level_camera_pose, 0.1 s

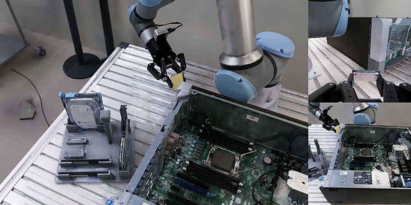R 75 656 650, 42 31 -85, -90 1 -44, 45. Camera 725, 0 76 65, 100 0 0
R519664412542531415410501456045

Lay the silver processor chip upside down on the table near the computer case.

R520675412542528413410500457005
